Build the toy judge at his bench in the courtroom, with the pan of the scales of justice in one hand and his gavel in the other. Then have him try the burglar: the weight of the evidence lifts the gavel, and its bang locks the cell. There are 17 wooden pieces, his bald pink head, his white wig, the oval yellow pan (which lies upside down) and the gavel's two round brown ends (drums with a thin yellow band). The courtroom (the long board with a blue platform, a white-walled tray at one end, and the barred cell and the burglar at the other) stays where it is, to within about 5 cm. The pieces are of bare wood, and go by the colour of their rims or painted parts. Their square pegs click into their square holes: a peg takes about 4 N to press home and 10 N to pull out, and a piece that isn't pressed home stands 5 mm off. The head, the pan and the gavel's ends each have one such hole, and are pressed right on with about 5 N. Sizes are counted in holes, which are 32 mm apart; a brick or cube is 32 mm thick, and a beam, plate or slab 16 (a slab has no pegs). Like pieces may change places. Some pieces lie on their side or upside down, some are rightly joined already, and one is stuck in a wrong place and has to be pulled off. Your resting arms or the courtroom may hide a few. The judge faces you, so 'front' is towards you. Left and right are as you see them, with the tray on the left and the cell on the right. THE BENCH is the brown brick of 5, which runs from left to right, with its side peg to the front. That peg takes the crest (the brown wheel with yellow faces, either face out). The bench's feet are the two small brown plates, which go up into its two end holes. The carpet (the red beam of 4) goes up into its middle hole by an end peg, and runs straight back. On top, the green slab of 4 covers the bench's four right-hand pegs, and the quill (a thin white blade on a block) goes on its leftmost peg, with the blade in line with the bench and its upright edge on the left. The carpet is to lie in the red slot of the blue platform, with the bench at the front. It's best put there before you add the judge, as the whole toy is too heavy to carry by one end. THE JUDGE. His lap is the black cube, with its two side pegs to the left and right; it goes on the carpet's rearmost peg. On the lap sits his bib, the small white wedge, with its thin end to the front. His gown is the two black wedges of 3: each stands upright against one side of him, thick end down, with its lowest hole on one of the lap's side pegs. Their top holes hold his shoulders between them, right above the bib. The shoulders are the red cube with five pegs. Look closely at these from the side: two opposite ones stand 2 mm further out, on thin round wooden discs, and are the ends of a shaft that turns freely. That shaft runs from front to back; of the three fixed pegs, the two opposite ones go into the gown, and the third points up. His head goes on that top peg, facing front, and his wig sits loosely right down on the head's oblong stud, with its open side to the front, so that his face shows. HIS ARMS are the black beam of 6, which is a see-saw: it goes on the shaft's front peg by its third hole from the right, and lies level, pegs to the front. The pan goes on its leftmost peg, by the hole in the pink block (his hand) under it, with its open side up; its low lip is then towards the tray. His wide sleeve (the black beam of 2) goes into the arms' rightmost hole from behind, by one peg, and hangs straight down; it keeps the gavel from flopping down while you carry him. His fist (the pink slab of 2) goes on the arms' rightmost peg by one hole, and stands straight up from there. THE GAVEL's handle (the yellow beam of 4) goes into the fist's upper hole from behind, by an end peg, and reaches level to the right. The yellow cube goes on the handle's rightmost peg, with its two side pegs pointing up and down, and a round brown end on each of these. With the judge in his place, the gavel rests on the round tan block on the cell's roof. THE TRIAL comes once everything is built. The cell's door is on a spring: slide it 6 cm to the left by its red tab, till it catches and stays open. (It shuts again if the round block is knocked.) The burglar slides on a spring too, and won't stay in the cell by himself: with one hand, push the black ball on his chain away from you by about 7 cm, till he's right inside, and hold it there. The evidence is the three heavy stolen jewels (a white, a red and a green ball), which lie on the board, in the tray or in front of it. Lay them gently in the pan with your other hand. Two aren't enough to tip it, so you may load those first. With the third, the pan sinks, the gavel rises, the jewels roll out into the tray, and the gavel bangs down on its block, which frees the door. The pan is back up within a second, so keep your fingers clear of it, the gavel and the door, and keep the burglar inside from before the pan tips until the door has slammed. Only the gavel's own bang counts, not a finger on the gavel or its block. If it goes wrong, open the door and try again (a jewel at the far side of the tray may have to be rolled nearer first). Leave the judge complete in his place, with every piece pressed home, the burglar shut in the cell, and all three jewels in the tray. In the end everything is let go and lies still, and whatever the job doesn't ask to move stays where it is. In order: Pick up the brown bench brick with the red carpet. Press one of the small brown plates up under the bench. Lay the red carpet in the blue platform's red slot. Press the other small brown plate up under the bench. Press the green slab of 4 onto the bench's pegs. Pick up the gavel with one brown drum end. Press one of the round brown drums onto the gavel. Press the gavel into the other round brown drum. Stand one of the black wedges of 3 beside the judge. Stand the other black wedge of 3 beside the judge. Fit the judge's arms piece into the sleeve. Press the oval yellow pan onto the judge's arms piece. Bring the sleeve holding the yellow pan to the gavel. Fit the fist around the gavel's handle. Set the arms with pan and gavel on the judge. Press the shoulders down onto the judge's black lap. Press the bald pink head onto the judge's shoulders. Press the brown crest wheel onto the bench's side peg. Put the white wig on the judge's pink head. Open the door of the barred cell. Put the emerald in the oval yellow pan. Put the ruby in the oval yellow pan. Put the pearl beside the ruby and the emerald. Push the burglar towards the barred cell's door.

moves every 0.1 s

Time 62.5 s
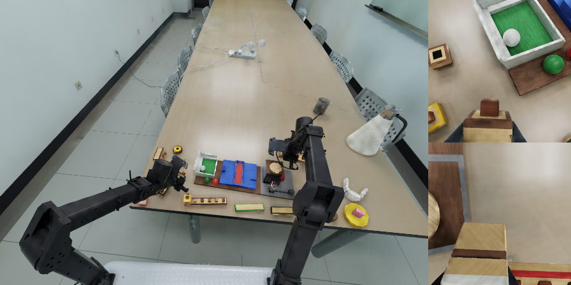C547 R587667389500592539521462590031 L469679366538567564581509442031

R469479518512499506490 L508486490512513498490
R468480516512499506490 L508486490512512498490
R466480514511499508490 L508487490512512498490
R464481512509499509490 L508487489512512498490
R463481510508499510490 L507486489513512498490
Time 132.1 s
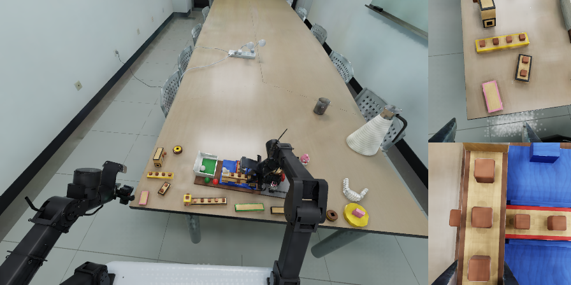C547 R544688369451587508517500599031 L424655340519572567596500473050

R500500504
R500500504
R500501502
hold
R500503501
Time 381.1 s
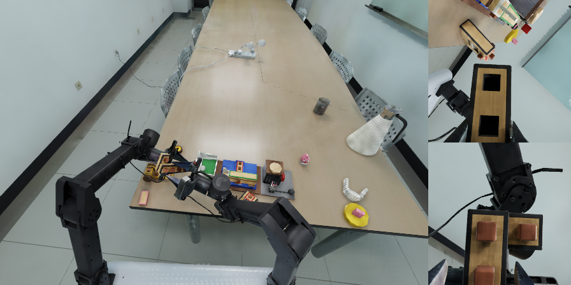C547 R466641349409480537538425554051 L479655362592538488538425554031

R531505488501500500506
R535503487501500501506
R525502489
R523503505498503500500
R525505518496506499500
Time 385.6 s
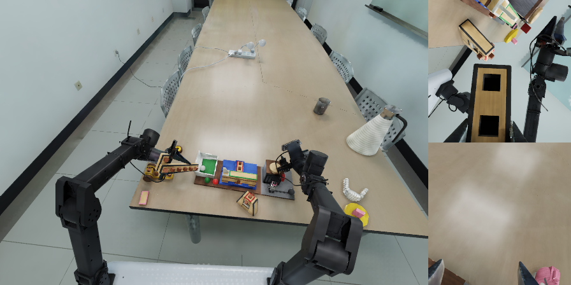C547 R590664387494545589593469522057 L479655362592537488538424554031

R530505488494509503500
R538506486493512504500
R526504490495508503500
R524504488495508503500
R528505484494509504500
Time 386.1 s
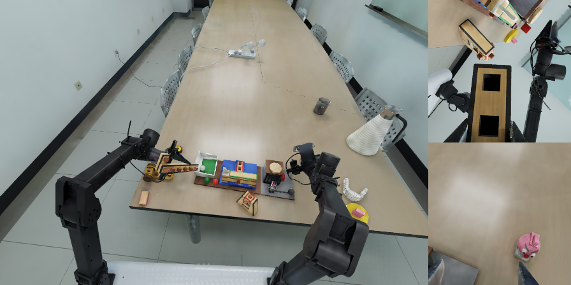C547 R603666381504552585596474511057 L479655362592537488538424554031

R536505481493512504500
R524504486495508503500
R521505485495508504500
R525505481494509505500
R533504476493512505500
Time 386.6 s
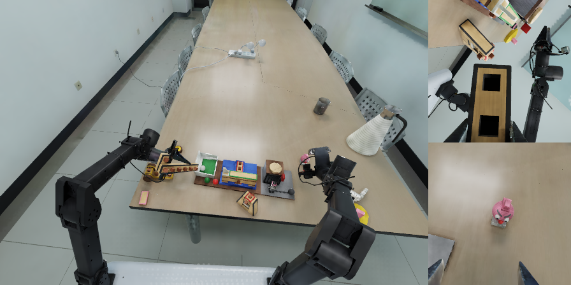C547 R617667373514560579598480497057 L479655362592537488538424554031

R522504483495508503500
R519505482495508504500
R522504478495509505500
R529504472494512506500
R519503481495508504500
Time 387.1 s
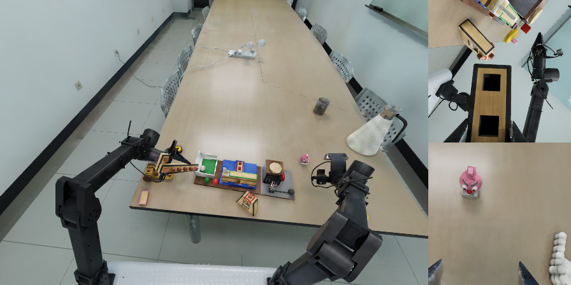C547 R628668363522567571597485483057 L479655362592537488538424554031

R516504480495508504500
R519504475495510505500
R525504468494513506500
R516502479496508504500
R513502478496507505500
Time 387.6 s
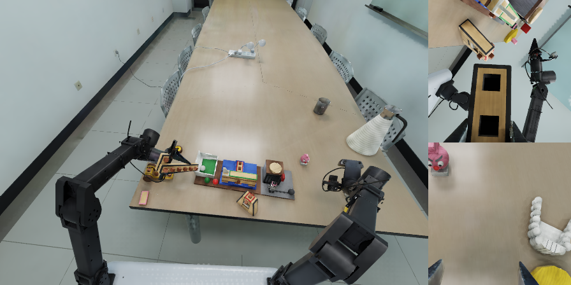C547 R636669352528573563595489471057 L479655362592537488538424554031

R515503472495509506500
R519503465494512507500
R517504464494513507500
R515504464495512507500
R514503464495512507500
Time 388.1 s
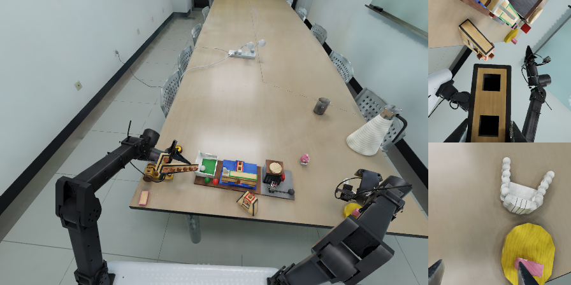C547 R645670337531580551589495454057 L479655362592537488538424554031

R512502464495512507500
R509502467495511507500
R506503471496509507500
R504502479497507505500
R504507487498505504500
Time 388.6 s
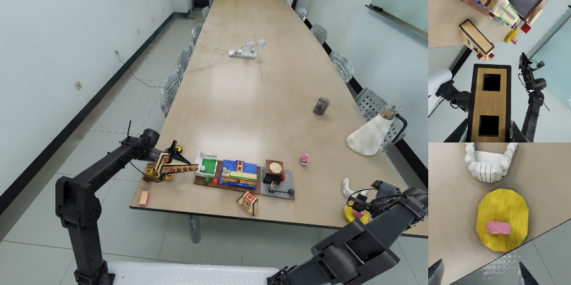C547 R649670324532585542581498442057 L479655362592537488538424554031

R505510492498504503500
R505511493498504503500
R504507495499503502500
R503506498
R503506501
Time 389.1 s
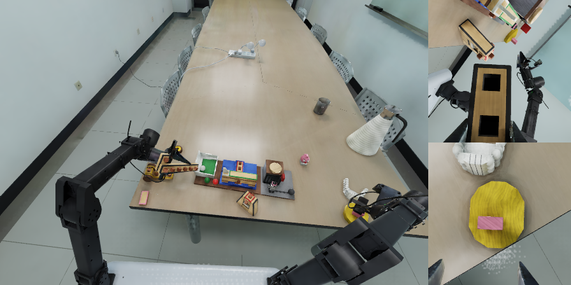C547 R651673323531587539579500439057 L479655362592537488538424554031

R503508502
R503509501
R502508502
R501505501
R500503500
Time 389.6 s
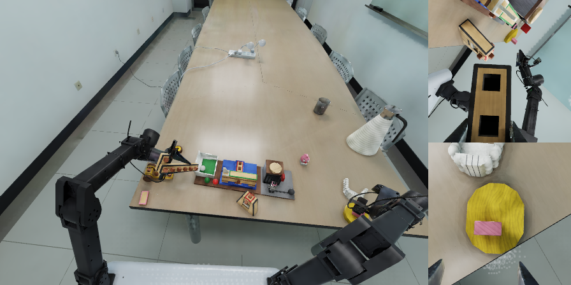C547 R652676323531586539579500439057 L479655362592537488538424554031

R500502499
R499502499
R499502499
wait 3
R503509503
R506517507
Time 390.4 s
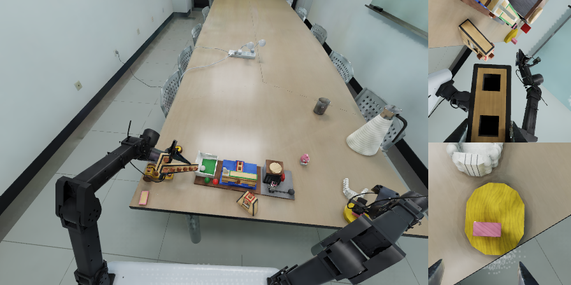C547 R653678324531587539579500438057 L479655362592537488538424554031

R505514506
R504510507
R505509507
R505511506
R504510505
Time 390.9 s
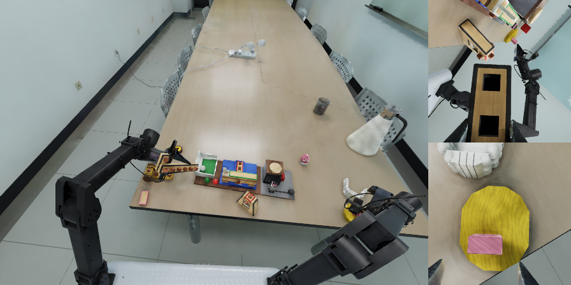C547 R654684326530587539579500438057 L479655362592537488538424554031

R504507504
R503507504
R502506503
R502506504
R502506504
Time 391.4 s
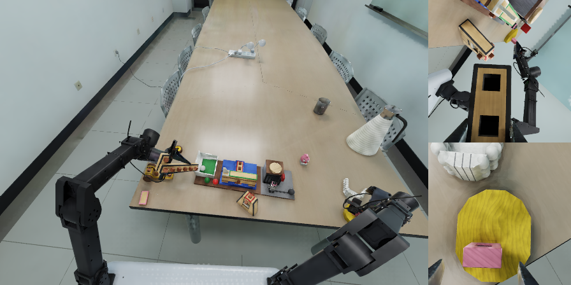C547 R656687328531587539579500438057 L479655362592537488538424554031

R501504503
R501502502
hold
hold
hold
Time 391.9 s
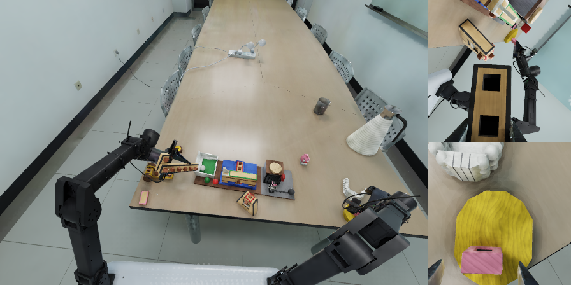C547 R656688328531587539579500438057 L479655362592537488538424554031

hold
hold
R500500500500500500460
R500500500500500500460
R500500500500500500460
R500500500500500500471
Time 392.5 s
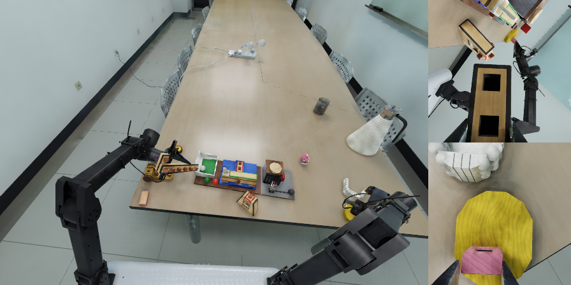C547 R656688329531587539579500438031 L479655362592537488538424554031

R500500500500500500470
R500500500500500500470
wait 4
R500490500 L501501500504500501490
R500479500 L502501500508500502490
R499468503500499500490 L502503501512501503490
R496461505500498500490 L501505502515501504490
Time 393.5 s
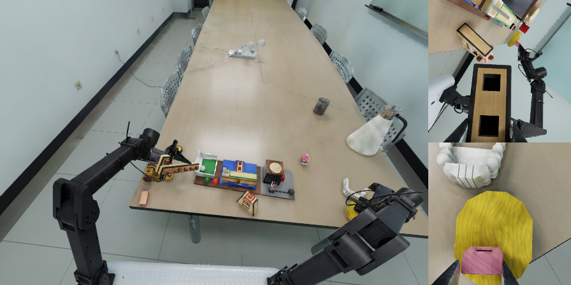C547 R657681329530587539579500439031 L480654361592539491539420546031

R495468504 L500506502513501504490
R490476513500494501490 L500504502513500504490
R485482523499491502490 L501504502514500505490
R483483531499488502490 L501504503515501505490
R479486531499488502490 L501504504514501504490
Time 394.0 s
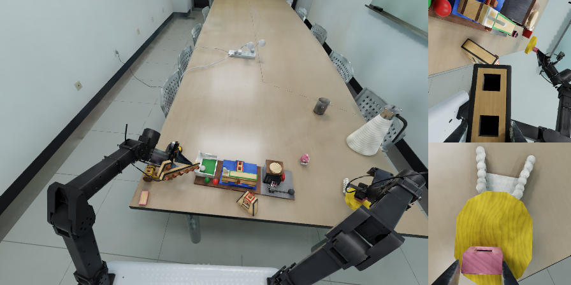C547 R652670339526587541585500447031 L481655361590544497543414528031

R478487529499488502490 L500504504514500504490
R477486530499487502490 L500503504514500505490
R483490521499490502490 L500502504511500504490
R480491519499490503490 L500503504511500504490
R477490522499489503490 L499504505512500504490
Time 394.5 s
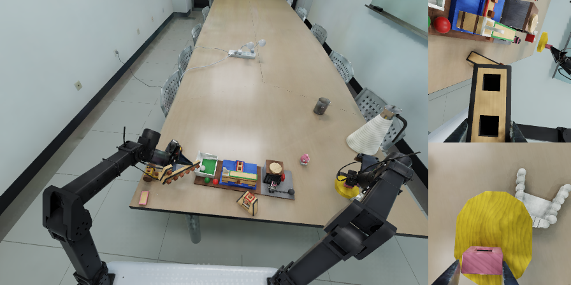C547 R644665351517589543592501461031 L481655362588548504547413513031

R472488527500487502490 L499502505514500504490
R477491521500490502490 L500502504511500503490
R477492518500491502490 L500502505511500504490
R475492520500490502490 L499501506513499504490
R469490524500487502490 L499501506514499504490
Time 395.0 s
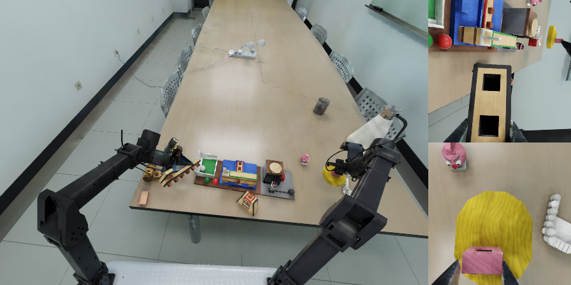C547 R634660363509589545597502477031 L481654363586550511550414498031

R476493518500490502490 L499500505511499503490
R476495516501490502490 L499500506511500504490
R473495519502489501490 L499500506513500504490
R467493524503487501490 L499499506515499505490
R473494518502490501490 L499499506512499504490
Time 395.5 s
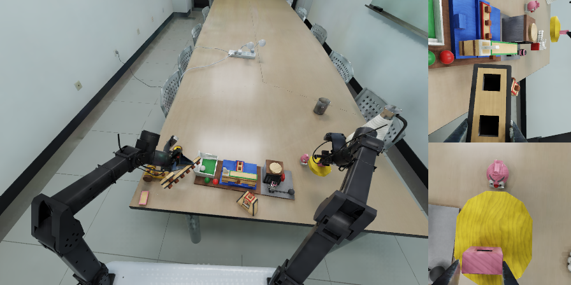C547 R622658373501588547600503493031 L482653363584551518553417483031

R475495516502491501490 L499499506511499503490
R472496518503490501490 L499500506511499503490
R466496523504488501490 L498499507513498504490
R474496518504490501490 L499499506511498504490
R475496517505490500490 L499499506509499503490
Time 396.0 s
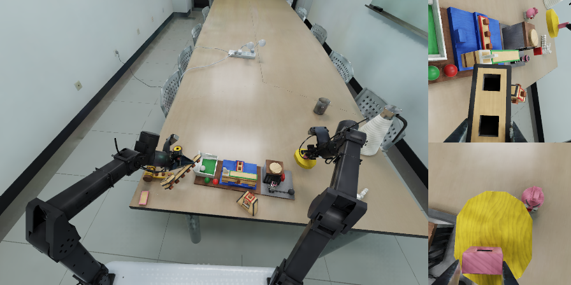C547 R610657381493587550600504507031 L482651364583550525556422472031

R473496518505490500490 L498499506509499503490
R465496522506488500490 L498499506509498503490
R472495517505490501490 L498499506508498503490
R474496515505491501490 L499500506507498503490
R471497516506490500490 L498500506507498503490
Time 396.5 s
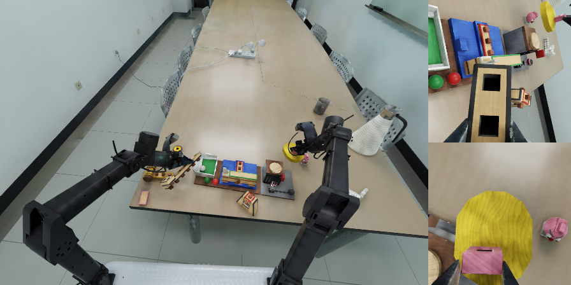C547 R597657389487583553598502520031 L481650365581550530558426465031

R463498519507488500490 L498500505507499502490
R470495514506490501490 L498500505506499502490
R472493512507491501490 L498501505504498502490
R469493512508490500490 L498501505503498502490
R462494515509488500490 L499501505502498501490
